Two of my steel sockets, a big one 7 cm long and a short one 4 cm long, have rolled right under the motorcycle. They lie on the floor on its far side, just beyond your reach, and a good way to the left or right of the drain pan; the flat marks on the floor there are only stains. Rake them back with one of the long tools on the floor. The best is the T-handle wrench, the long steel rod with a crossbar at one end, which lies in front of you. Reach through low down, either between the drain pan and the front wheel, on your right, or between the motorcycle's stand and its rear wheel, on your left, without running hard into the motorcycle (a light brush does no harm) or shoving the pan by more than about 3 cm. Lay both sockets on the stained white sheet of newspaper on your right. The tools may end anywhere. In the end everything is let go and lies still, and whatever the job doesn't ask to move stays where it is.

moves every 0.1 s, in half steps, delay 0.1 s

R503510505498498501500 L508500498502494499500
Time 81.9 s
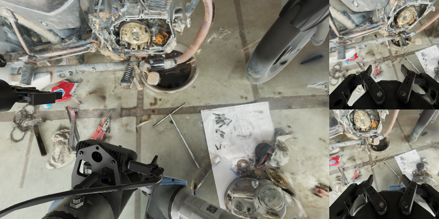C572 R473603250512587547597499476087 L401606293511590543598498480088

R505520511496496502500 L514502498502488499500
R512550525492492502500 L527504496504478500500
R514570535489488501500 L536506496504472500500
R525606548491480500500 L536504501502468499500
R528624551494472501500 L529500506499470498500
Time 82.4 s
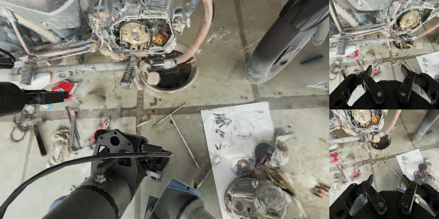C572 R476618257507590543599499485087 L407606292503589546600497499088

R536640552498464501500 L517498512496474500500
R537640551500462500500 L511494515496480502500
R542642547504460500500 L506494517494482501500
R543642544504458500500 L509494518496482500500
R547642538508456503460 L514496520496478500500
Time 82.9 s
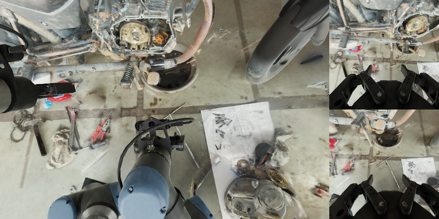C572 R484646267494589545599500513087 L409605295496590543599498514088

R548644535510456502460 L520496519496476500500
R548638526515460504460 L521496517497476499500
R548636522516462506466 L520496515497478499500
R544620513518468509481 L516498510500486500500
R541612507519472511488 L511498508500490500500
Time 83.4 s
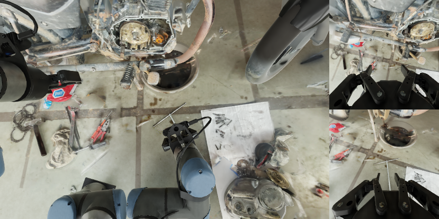C572 R495677274476583550590500543036 L413605299489591540595498531088

R533594500519480511500 L506500504
R531588494519484511500 L504500503497496499500
R523576489518490509500 L502498504
R520572486516494510500
R515564484513500509500
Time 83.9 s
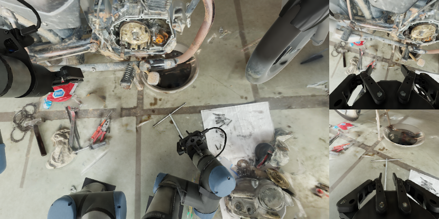C572 R502698272463572559585500553034 L414605300489591539594498533088

R514560482513502509500
R510554480512504507500
R508554479512504507500
R505548478511508508500
R505546478511510508500 L498500501
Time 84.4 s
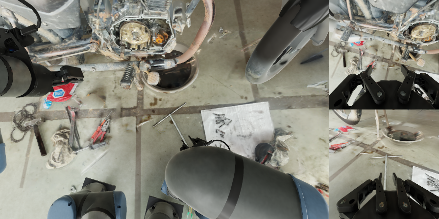C572 R504710268462564567587500550034 L414605300489591539594498533088

R503534483509508505500
R502528486506506504500
R501514493
R501506497
hold
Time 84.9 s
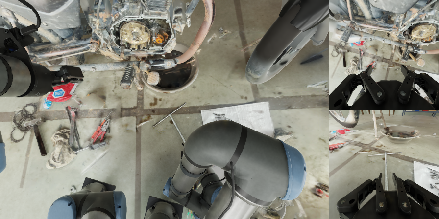C572 R505715266463561570589500546034 L414605300488591539594498533088

hold
R505524491
R509548482497500499500
R511568477496500497500
R508568480495500498500
R506546488
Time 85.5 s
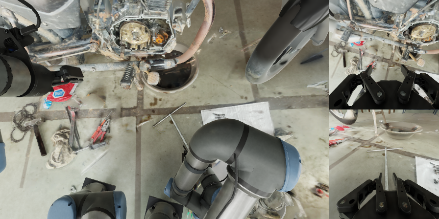C572 R506726262463562569589500547034 L414605300488591539594498533088

R503522496
hold
hold
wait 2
R501510502496500495500
R498518505489500492500
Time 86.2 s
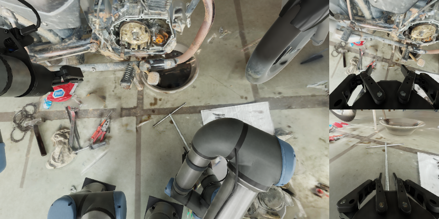C572 R506727262464563569589500546034 L414605300488591539594498533088

R496522506489500492500
R496516506491500495500
R499508503496500497465
R500504500497500499465
R502500499500500500466
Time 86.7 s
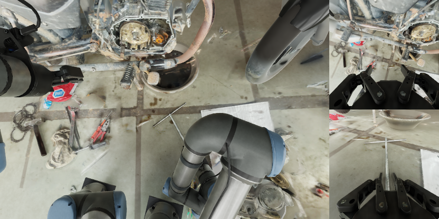C572 R506730263466568565588499547016 L414605300488591539594498533088

R499498498500500500483
R500500500500500500490
R500500500500500500490
R500500500500500500490
hold
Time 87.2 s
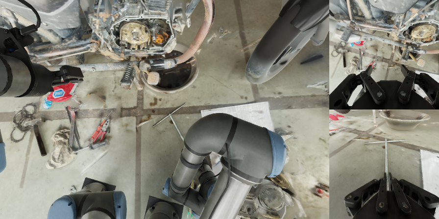C572 R506730263466568565588499547009 L414605300488591539594498533088

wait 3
R511486510494502496490
R525472524488504493490
R546454547480508485490
R558446561476510483490
R570442578474512483490
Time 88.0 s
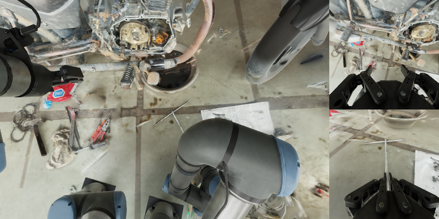C572 R514722271475579556590498543009 L414605300488591539594498533088

R574444587476514483490
R576454590481518487490
R573464589483520488490
R572476587488524494490
R570482586491524495490
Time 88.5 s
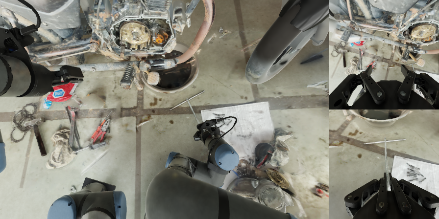C572 R530714291489588547596496529009 L414605300488591539594498533088

R566490584496526497490
R566496584496526497490
R562504584500528500490
R559508587503530501490
R554512590507532501490
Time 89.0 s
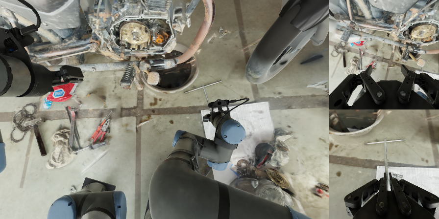C572 R543713308499588547599496510009 L414605300488591539594498533088

R552512595507532501490
R544516603509532500490
R542518606509532500490
R539520610511532499490
R538520613511532499490
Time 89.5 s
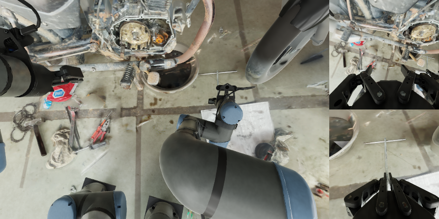C572 R554717333512584552598497482009 L414605300488591539594498533088

R539522619513532498490
R539522623512532497490
R544520625512530497490
R544520625510528498490
R540518603508520498490
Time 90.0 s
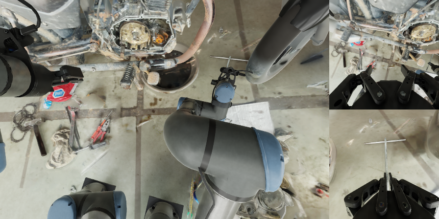C572 R563721358525580555592498461009 L414605300488591539594498533088

R531514580505514497490
R517508541504506498490
R507504519
hold
hold
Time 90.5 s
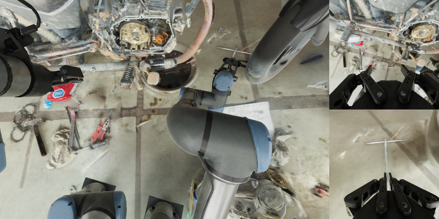C572 R567723368529578556590498456009 L414605300488591539594498533088

hold
R508506527502504499490
R519510553502506499490
R536512589504510498490
R545512605505510497490
R551512617505508497490
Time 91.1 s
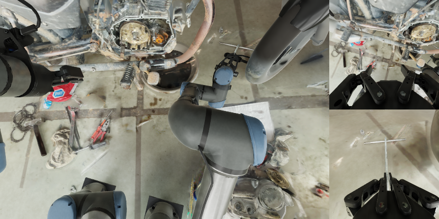C572 R572725382532576556587499452009 L414605300488591539594498533088

R550510616505506497490
R541506615504500498490
R532504615501496497490
R505502608499488498490
R482502602500484500490
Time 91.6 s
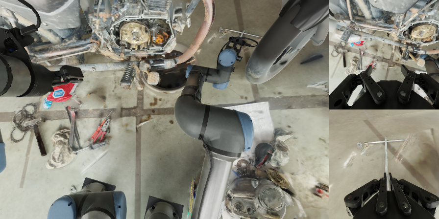C572 R579726410532575558588498453009 L414605300488591539594498533088

R453502587503482501490
R438502580502482499490
R442502559502486499490
R453500545500488500490
R475500523500494500490
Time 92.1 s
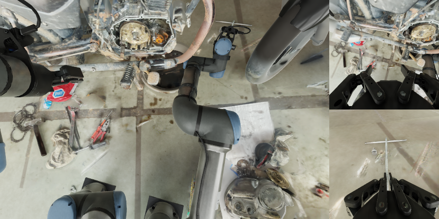C572 R569726424526574562593499463009 L414605300488591539594498533088

R487500510
R496502502
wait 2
R493502486
R489500472500498500490
R481498447
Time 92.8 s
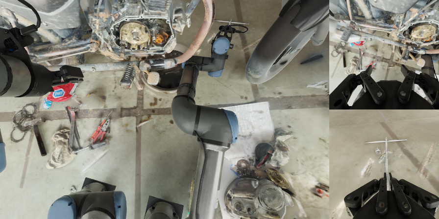C572 R567728421525574562593498464009 L414605300488591539594498533088

R479490437500496500490
R478490420
R481490414501494502490
R486490400
R490490394
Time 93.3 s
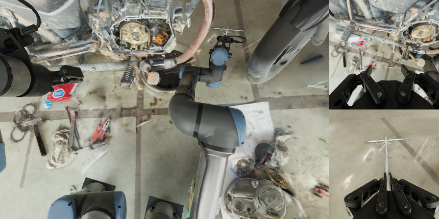C572 R562727402523575563594499467009 L414605300488591539594498533088

R489490388
R485490385
R485490383
R485490383500500500490
R485492383
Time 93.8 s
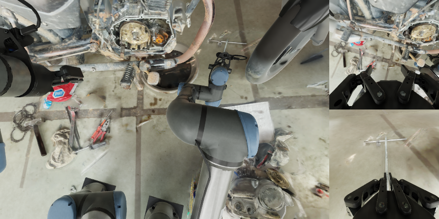C572 R559727378523575562594499467009 L414605300488591539594498533088

R484492382
R486492383
R485490383498500501490
R485492383
R485492383
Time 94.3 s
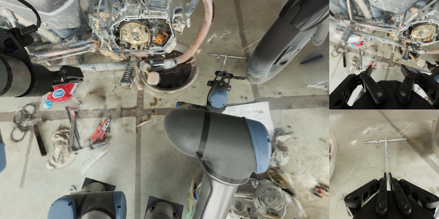C572 R555726348523576561594498467009 L414605300488591539594498533088

R485494383
R485492383
R485492383
R485492383
R486494391
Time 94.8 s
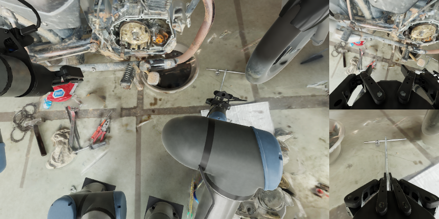C572 R552726321523576561594498467009 L414605300488591539594498533088

R487494398
R489494412
R489494421
R493494443
R495496461
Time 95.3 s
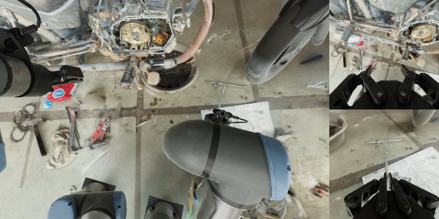C572 R549725303523576561594498467009 L414605300488591539594498533088

R497496484
R499496494
hold
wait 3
R500482524490502502490
R500466547482502504490
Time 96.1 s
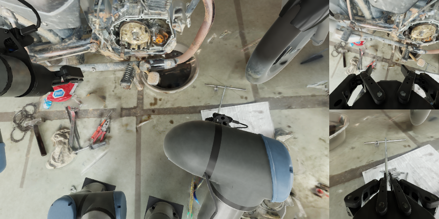C572 R549725302522577560594498467009 L414605300488591539594498533088

R498444580471506505490
R495440593468510506490
R477442606469516506490
R461454605476518505490
R430490586497520499490
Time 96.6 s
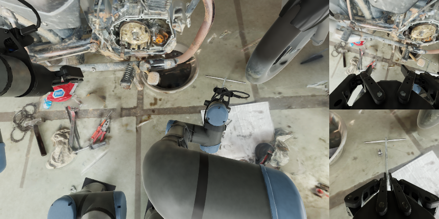C572 R545713322522589539591495460009 L414605300488591539594498533088

R415518569514522496490
R411554536528520489490
R425568520532516487490
R444570502533510485490
R457562503529508486490
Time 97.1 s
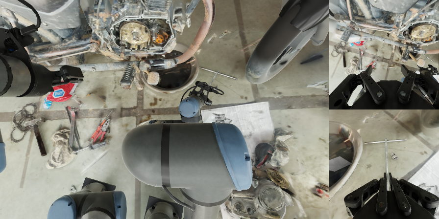C572 R527724332535577553585498447009 L414605300488591539594498533088

R474544501520504491490
R485532501513504494490
R493516499505502497490
R496508497
hold
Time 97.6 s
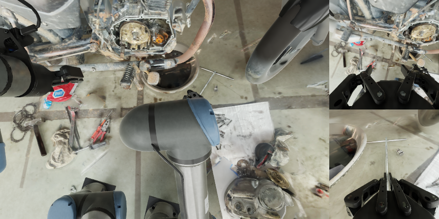C572 R524729332539571558584500445009 L414605300489591539594498533088

hold
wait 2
R502504499499500498525
R504506498499500498525
R500474496495500503525
R497440495492498506515
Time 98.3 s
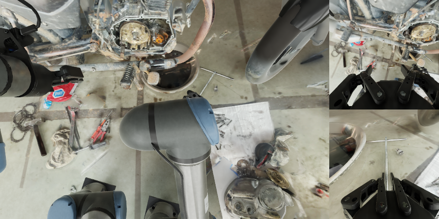C572 R524729332539572558583499445033 L414605300489591539594498533088

R537420509486480509500
R579428527485460510500
R618452544485444510511
R618472548486442509510
R602490542489452505510
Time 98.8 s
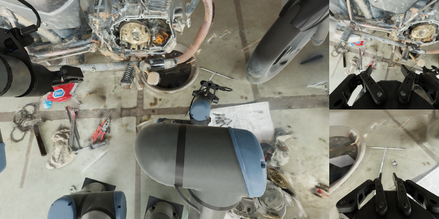C572 R544715338515581557597499475045 L414605300489591539594498533088

R579498531493464503500
R538500515496482502500
R518502505498492501500
hold
hold
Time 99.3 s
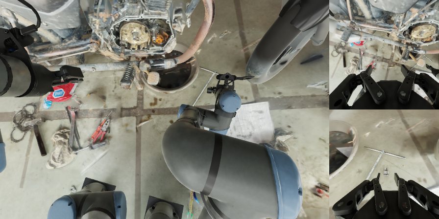C572 R551715341507583556599500487045 L414605300489591539594498533088

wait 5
R501520517502502499500
R502544532502504499500
R504568536
R504572527
R503562516
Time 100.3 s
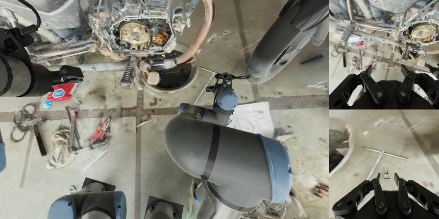C572 R552726347508582556599500486045 L414605300489591539594498533088

R502550513
R502528504
R501514502
R502504499
R502504499
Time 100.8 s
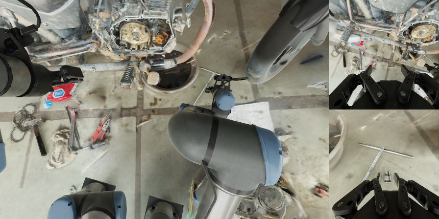C572 R552730348509582556599500485045 L414605300489591539594498533088

R502504499
hold
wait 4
R500500500500500500460
R500500500500500500460
R500500500500500500460
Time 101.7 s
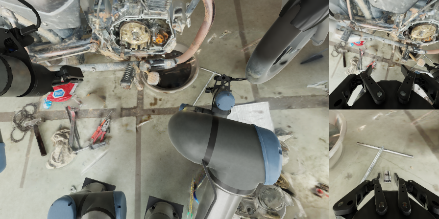C572 R552731348509582556599500485023 L414605300489591539594498533088

R500500500500500500472
R500500500500500500480
R500500500500500500480
R500500500500500500480
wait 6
R498470492
R498442486
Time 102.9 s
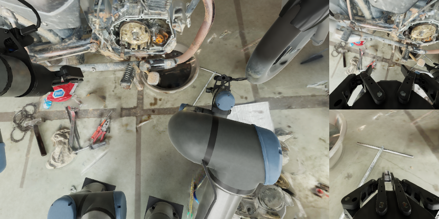C572 R552728347509582556599500485019 L414605300489591539594498533088

R525418450500512500490
R554418423502522499490
R589436394502536499490
R598454389502540499490
R609478384500544500490
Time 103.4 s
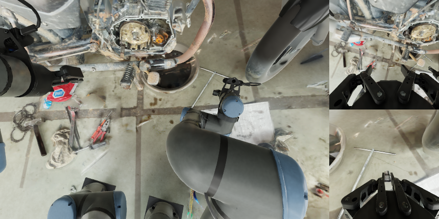C572 R567715328521582553593499464019 L414605300489591539594498533088

R611488383500544500490
R611508388500544500490
R608518391500542500490
R589534411500534500490
R573546425500528500490
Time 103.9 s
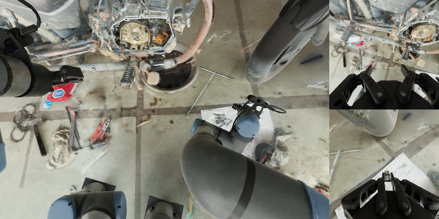C572 R588717306535582545579499439019 L414605300489591539594498533088

R542554458500516500490
R524554475500510500490
R506546495
R503538496
R502520499
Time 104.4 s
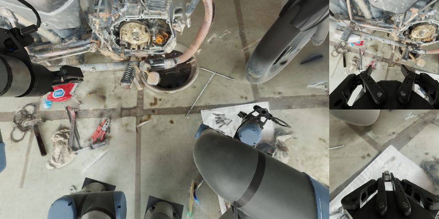C572 R594728301539582542574500433019 L414605300489591539594498533088

R502508499
hold
hold
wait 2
R501500497500500500522 L523522502503504501500
R500500500500500500522 L545546505505508502500
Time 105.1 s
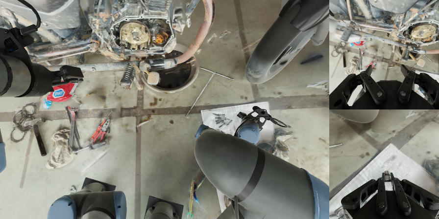C572 R594729301539582542574500433023 L416607300489591540595498532088

R500500500500500500522 L577578508508516503500
R500500500498500501514 L590594508511518504500
R500478500 L604606508512522503500
R500454500 L602606509512520503500
R504418498502496499500 L602604509512522503500
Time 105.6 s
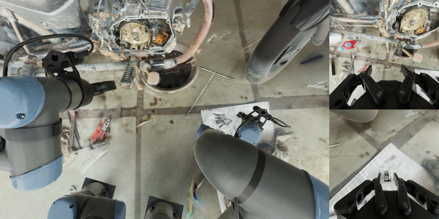C572 R594726301539583541574499433041 L435626302493587548598498518088

R507402492502494499500 L602604509512520503500
R519388480504482498500 L603604511514522502460
R527388469504472498500 L601606512514522502460
R546400452505456497500 L600606515513524500460
R552408442507450497500 L600608515512524501462
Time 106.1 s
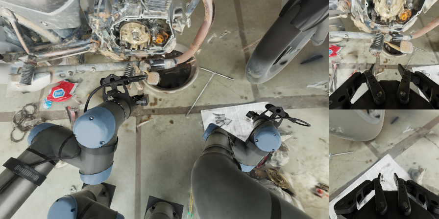C572 R600701294531581550586499449041 L460652305502581559600498499053

R563422432509442496500 L599606517512524501477
R564426430510440498500 L601608516512526501488
R569434425511438499500 L598606520511528499500
R570434425513440498500 L599608522511528499500
R558446439511450499500 L597608523511530499500
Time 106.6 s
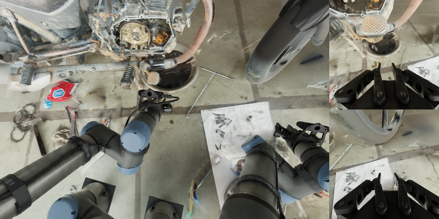C572 R616686277505576565600500493041 L483676310515575565598499478035

R545460454509460500500 L600608524513530498500
R520482477504480500500 L598606524512532497500
R508492489504492500500 L599608526512532497500
L597608527510534498500
L597608527509534496500
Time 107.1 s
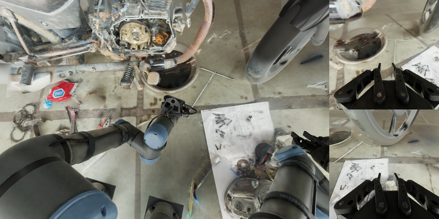C572 R620683273496574567600500506041 L502698316531569565590500457035

L579588522507528497500
L563568517507520497500
L532534507504510498500
L514516502
hold
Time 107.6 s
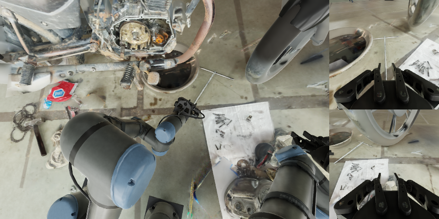C572 R620682273496574567600500506041 L515711319542565563583500444035

hold
hold
L514518520505500497500
L529536542509500496500
L540560556514500491500
L540570556514500491500
